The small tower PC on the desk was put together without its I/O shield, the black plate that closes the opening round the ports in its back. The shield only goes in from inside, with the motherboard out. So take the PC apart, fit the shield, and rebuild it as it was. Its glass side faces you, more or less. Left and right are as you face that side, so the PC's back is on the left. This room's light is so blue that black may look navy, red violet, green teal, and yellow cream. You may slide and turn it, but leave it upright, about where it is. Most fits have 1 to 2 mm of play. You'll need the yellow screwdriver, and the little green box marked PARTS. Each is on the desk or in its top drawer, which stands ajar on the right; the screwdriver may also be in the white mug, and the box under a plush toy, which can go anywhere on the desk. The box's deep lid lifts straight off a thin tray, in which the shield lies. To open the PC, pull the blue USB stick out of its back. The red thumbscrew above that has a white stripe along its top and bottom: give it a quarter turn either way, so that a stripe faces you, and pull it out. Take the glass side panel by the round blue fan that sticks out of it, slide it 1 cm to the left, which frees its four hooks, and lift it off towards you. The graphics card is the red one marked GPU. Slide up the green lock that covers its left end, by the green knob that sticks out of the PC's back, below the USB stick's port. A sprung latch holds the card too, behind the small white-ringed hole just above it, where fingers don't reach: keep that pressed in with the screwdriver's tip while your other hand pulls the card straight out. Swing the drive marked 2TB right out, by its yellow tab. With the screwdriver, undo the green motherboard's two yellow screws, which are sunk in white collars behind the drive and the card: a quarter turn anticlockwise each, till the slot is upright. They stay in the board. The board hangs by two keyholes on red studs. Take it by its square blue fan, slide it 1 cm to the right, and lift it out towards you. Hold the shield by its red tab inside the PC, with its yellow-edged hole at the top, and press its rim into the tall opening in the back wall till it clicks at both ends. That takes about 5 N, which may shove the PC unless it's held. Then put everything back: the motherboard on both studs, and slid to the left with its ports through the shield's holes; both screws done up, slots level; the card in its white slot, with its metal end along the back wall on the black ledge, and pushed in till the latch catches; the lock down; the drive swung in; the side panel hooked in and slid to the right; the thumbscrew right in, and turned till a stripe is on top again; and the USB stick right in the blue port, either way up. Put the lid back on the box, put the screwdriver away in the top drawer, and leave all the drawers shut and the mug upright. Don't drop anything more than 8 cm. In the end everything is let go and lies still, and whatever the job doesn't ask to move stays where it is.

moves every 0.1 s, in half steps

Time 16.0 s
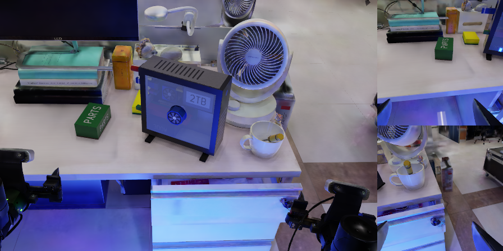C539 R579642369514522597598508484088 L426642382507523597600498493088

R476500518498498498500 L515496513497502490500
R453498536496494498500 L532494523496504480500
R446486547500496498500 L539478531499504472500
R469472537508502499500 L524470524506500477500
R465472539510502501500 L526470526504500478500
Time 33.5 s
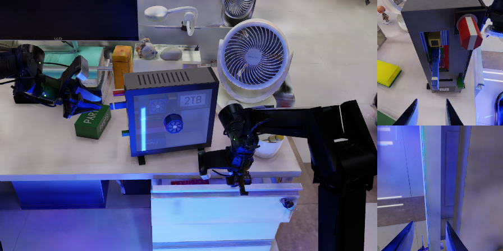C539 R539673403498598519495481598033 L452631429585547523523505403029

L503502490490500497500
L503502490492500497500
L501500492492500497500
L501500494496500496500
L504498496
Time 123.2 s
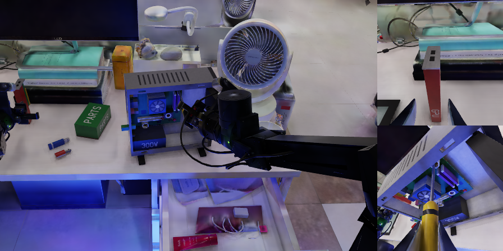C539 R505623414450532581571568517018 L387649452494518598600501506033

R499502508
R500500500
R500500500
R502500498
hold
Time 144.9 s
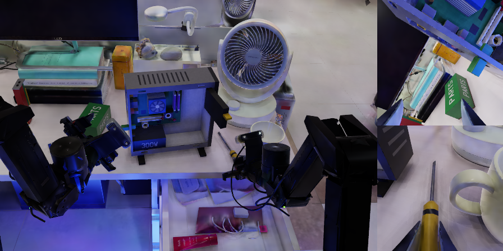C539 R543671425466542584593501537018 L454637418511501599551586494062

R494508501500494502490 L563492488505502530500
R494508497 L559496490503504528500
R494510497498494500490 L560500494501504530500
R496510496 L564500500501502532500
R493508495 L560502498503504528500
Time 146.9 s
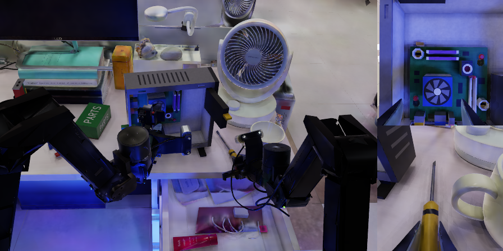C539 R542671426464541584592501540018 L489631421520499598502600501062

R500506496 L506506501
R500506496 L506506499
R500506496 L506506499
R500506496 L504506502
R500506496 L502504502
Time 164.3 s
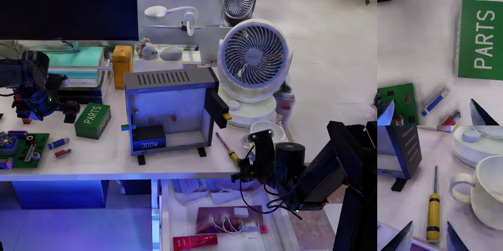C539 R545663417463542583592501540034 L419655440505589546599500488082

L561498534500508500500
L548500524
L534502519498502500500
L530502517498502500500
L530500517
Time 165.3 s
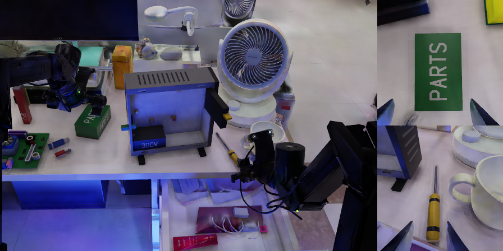C539 R545663417463542583592501540034 L435654449510588547598499481082

L513502507
L511502507
L508502503
L504502502
hold
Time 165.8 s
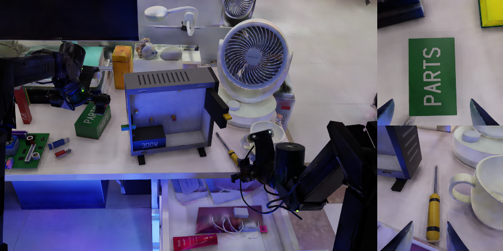C539 R545663417463542583592501540034 L437654450510588546598499480082

hold
hold
L501520508
L502536518
L502544524
L502542526
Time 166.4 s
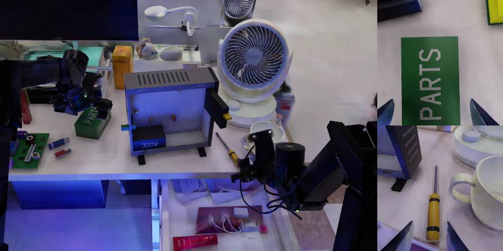C539 R545663417463542583592501540034 L438661452510589544598499480082

L503538528506498499500
L503540530
L502524520504498500493
L501508510502500500493
L501494506502500500495
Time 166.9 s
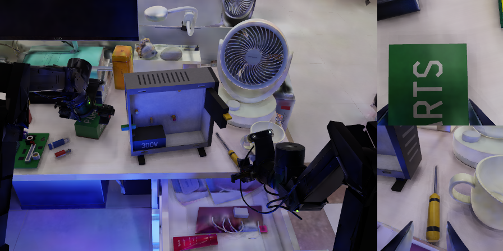C539 R545663417463542583592501540034 L438667456510588546598499481076

L499494506
L498498504
hold
L498502500500500500460
L500500500500500500460
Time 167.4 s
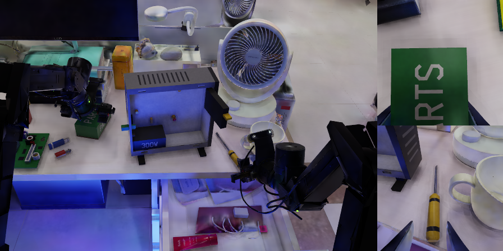C539 R545663417463542583592501540034 L438667456510588546598499481068

L500500500500500500460
L500500500500500500460
L500500500500500500460
L500486500
L500470500
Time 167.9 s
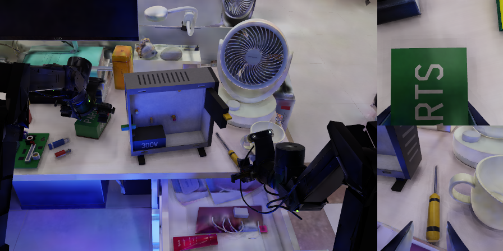C539 R545663417463542583592501540034 L438666456510588546598499481068

L500442498
L500420496
L468436503502496500490
L440468508502492500490
L426494505498490500490
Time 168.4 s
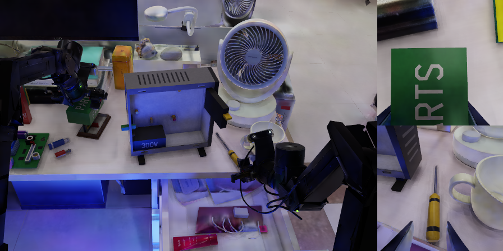C539 R545663417463542583592501540034 L431655457508588547599499485068

L426500507498492502490
L433506510500494500490
L437512510500494500490
L457508508
L480518506
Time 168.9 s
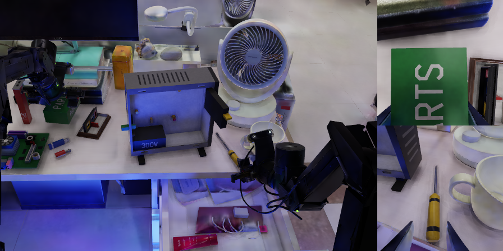C539 R545663417463542583592501540034 L416657459503588547600501492068

L499528506
L502536504
L500528504
L502520504
L502516504
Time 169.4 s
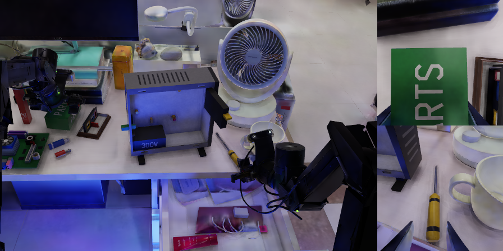C539 R545663417463542583592501540034 L416664459504588547600501491068

L502516504
L502516504
L502516502
L502516502
L502512502
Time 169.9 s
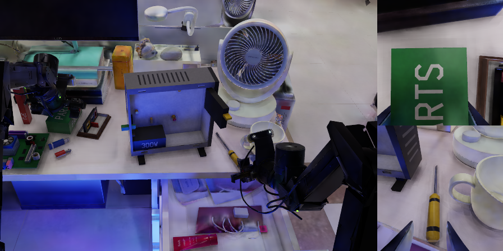C539 R545663417463542583592501540034 L416667460504588547600501491068

L502508502
L502502502
hold
hold
hold
hold
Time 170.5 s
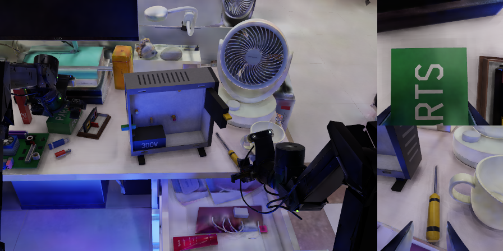C539 R545663417463542583592501540034 L416668460504588547600500491068

hold
hold
L502502500500500500514
L502500500500498500513
L500500500500498500511
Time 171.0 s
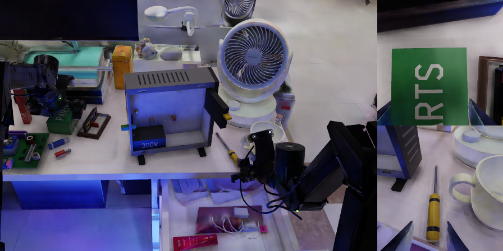C539 R545663417463542583592501540034 L416668460504588547600500490079

hold
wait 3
L499474494
L499448488
L510430481500502500500
L520424480
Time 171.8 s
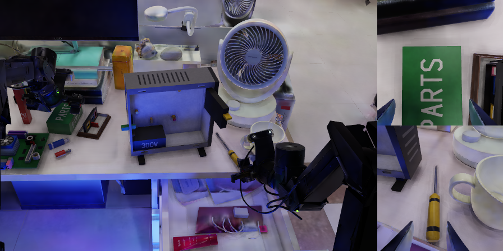C539 R545663417463542583592501540034 L416660458504588547600500491079

L548456475500506500477
L564484474498508498477
L564500476498510498487
L537496487
L528490493504504500477
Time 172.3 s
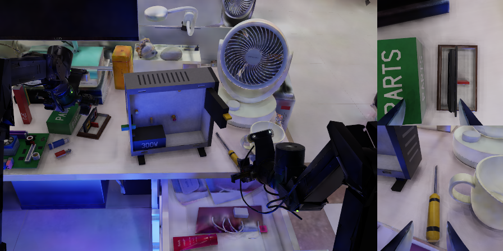C539 R545663417463542583592501540034 L428658453507589545599500485052

L526490494504502500477
L531492493502504500487
L530492495
L522490496
L516490495
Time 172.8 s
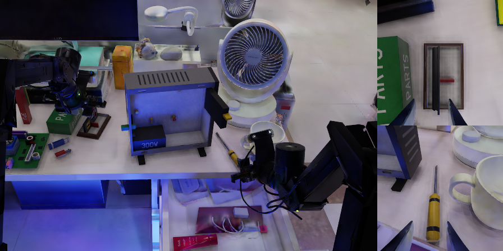C539 R545663417463542583592501540034 L434658451509589545598499482035

L516490495504502500500
L516492497
L516492499502502500500
L512490499
L506490499
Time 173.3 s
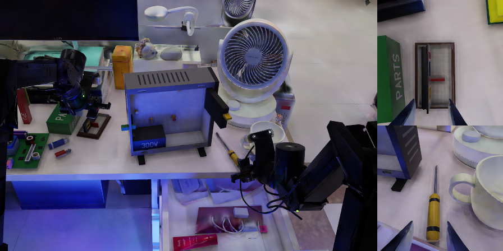C539 R545663417463542583592501540034 L437658450510588546598499481034

L502490500
L502490500
L500490500
L502490500
L502492500
L500494500
hold
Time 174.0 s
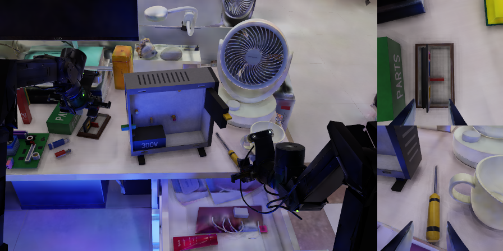C539 R545663417463542583592501540034 L437657450509588546598499481034

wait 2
R471496493502494504500 L497506516
R442492483507488509500 L495510533
R424486479509484513500 L496520541
R449490487507490511500 L494526523
R449488487507490511500 L496526520496502500495
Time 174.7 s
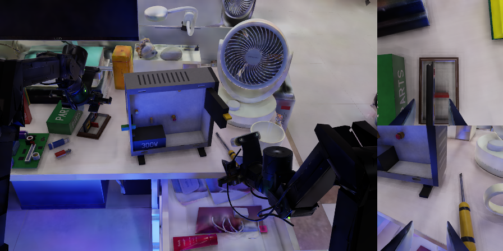C539 R533661413454536581588505548034 L436658457509588547598499482033

R438488484507488513500 L498526526498502500495
R424486479509484515500 L499530530
R451488487507490511500 L500526518
R451488487507488509500 L501528512
R438486484507486511500 L503530510
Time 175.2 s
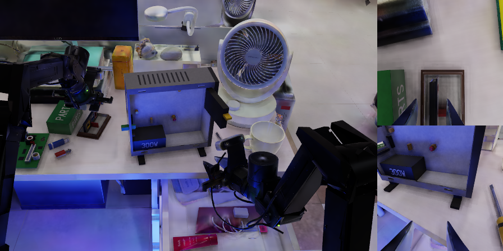C539 R519659409443527577581509557034 L436662462509588547598500482030

R422486479507482513500 L505536512
R447486487505488512500 L505528512
R449486489505488512486 L503516508500502500486
R439486488507486511486 L502508504500502500486
R422484481507482513492 L500508504500502500493
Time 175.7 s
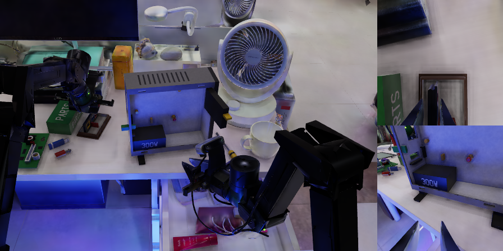C539 R504656405432518571573512567021 L436665463509588546598500482017

R447486487505488510500 L500510502
R447486489505488510500 L502510500
R437486490505486512500 L502508500
R422486485505482514500 L500504500
R447488489503486510500 L500504500
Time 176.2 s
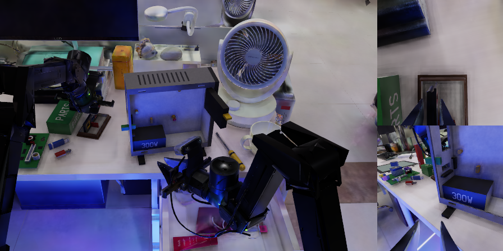C539 R489653402423510562563515576021 L436666464509588546598500481017

R449488491503486510500 L500502500500500500483
R437488492503484510500 L500502500500500500483
R422488487503482512500 L500500500500500500491
R445490491503486508500 L500500500500500500491
R447490493503488508500 L500500500500500500491
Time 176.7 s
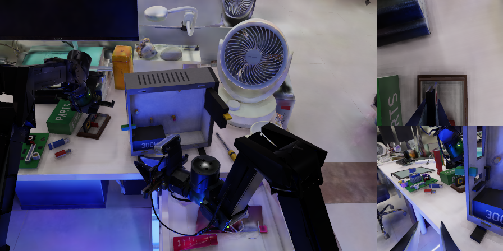C539 R475651400415503553553517583021 L436666464509588546598500481010

R437488494503484510500
R422488487501480510500
R447492491501486508500
R477498494498494504500
R496504500
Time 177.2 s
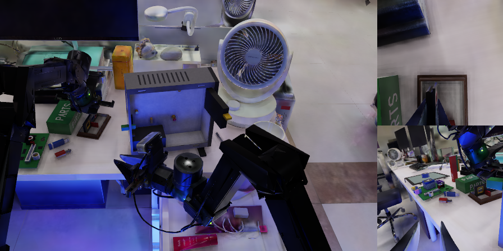C539 R464649398411497545544518588021 L436666464509588546598500481010

L500480498
L500458496
L506442477497502494491
L514434459495502486491
L523452440488504475491
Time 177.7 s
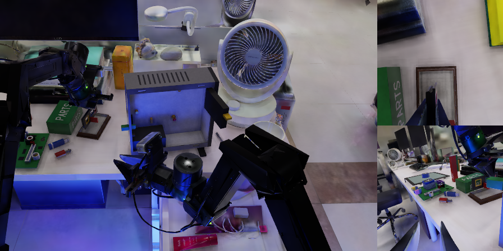C539 R464649399411497545544519588021 L438658459515589544598494479010

L527478427481506470491
L529492421479508466491
L533490423481508466491
L535484426483506463491
L535484426483506463491
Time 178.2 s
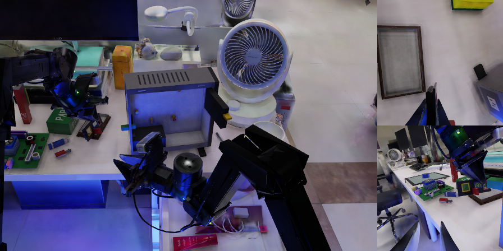C539 R464649399411497545543519588021 L444656442539587529591466477010

L535484424481508464491
L535484424481508464491
L535484422481508464491
L535484422481508464491
L524486452488504475491
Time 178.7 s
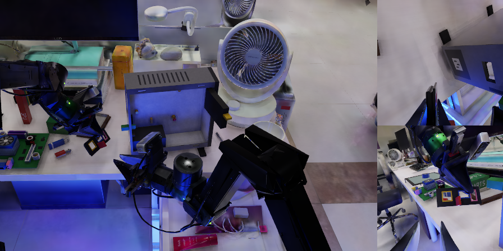C539 R464649399411497545543519588021 L451655425562577514578441480010

L522486458490504477491
L522484456490506477491
L524484452488506477491
L515486468493504485491
L514488473493504487491
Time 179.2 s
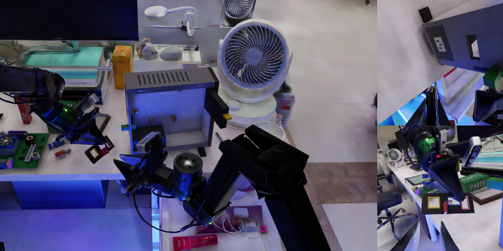C539 R464649399411497545543519588021 L454654417572569507569430483010

L514488473495504484491
L513488471493504485491
L512486477495502486491
L510486479495502488491
L510488481495502488491
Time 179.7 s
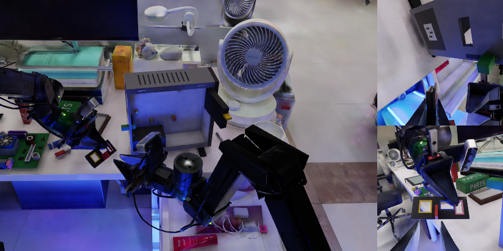C539 R464649399411497545543519588021 L456653413577564503563424485010

L510488481495502488491
L510488479495502488491
L509488485495502492491
L505488489497502494491
L505488493
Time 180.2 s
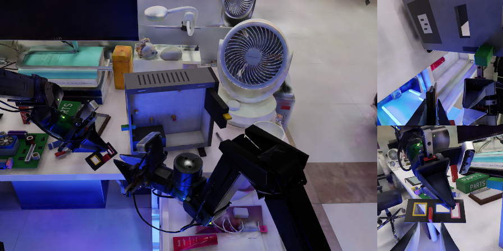C539 R464649399411497545543519588021 L457653410579561501561422486010

L506488495
L506490495
L504490496
L502490496
L502494498
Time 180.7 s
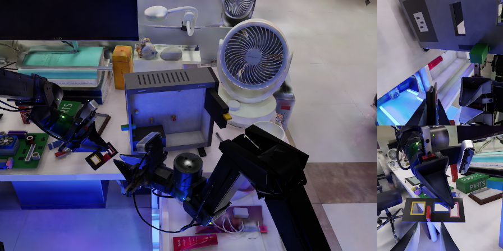C539 R464649399411497545543519588021 L457652410580560500559421486010

hold
hold
hold
R488500503
R477500508500500498500
R480504504
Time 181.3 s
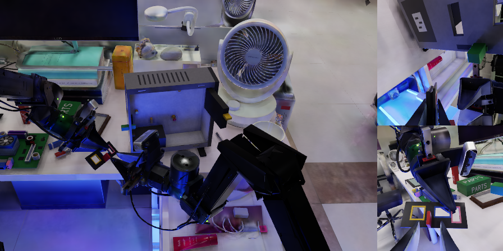C539 R461648399410496544543519589021 L457652410580560500559421486010

R482508506
R483510508496502496500
R483508508496502496500
R488506503
R490508503
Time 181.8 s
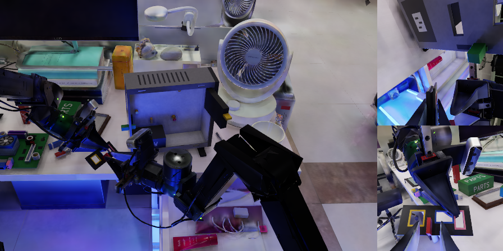C539 R458649401410498544543519588021 L457652410580560500559421486010

R488506505
R484506505498502496500
R484506505
R488506503
R496508502498502496489
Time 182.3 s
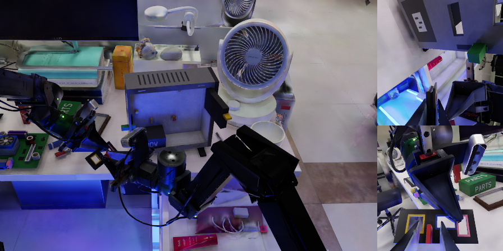C539 R455649402410499544543520588019 L457652410580560500559421486010

R498504502500502498489
R498504500500502498494
hold
hold
hold
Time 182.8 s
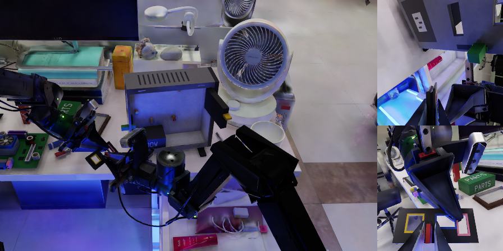C539 R455650402411500545544520588010 L457652410580560500559421486010

R500500502500500500490
R500500500500500500490
hold
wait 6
L500500500500500500515
L500500500500500500515
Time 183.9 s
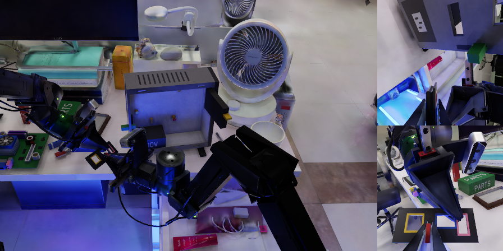C539 R455650402411500545544519588003 L457652410580560500559421486017

L500500500500500500512
hold
hold
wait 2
L476482500502500500500
L452462500504500500500
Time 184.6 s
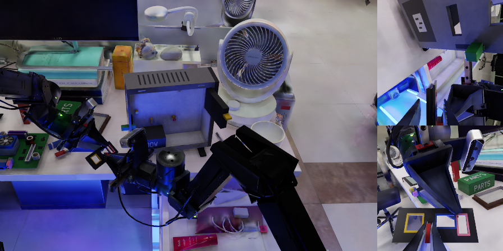C539 R455650402411500545544519587003 L455650410580560501559421485024

L456466500
L484474503518508496500
L505482510530514495500
R510492501487502509498 L512480519540514494500
R522484500475504516498 L512482521544514494500
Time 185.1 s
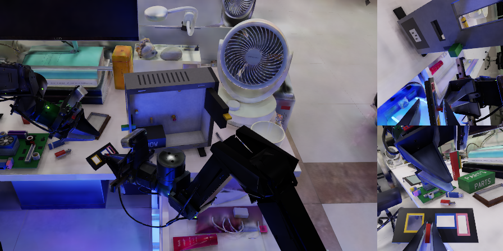C539 R456650401411501546544525586004 L451644413582556507555423468024

R530474501468506523498 L514482523543514492500
R531462505468508527497 L512482523543514492500
R529464505469508529497 L514482523543514492500
R531466505466508527497 L514480523544514494500
R530466503466506527497 L514480523546514494512
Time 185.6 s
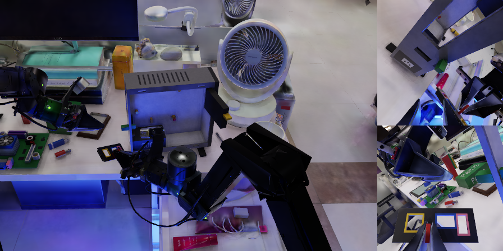C539 R463645402414497551542554573004 L454640418586548515547436439026

R530466503466506527497 L514480523545514492512
R530470503466508527497 L514480523545514492517
R531470505466508527497 L514480523543514492511
R531468505468508527497 L514482523544514494506
R533468505468508527497 L512482523544514494500
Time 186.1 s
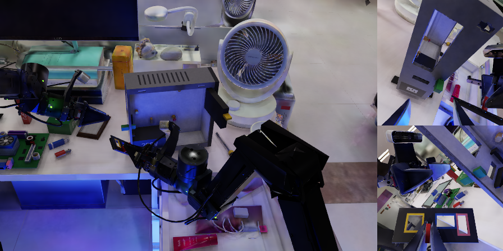C539 R469639402418496556532578553004 L457636423591536521536458417045

R530468503468508527497 L512486523543514492500
R530468503466506527497 L512486523543514492500
R530472503466506525497 L514484521543512492500
R532476503464508525497 L514484521544512494500
R530478503464508525497 L514484523544514494500
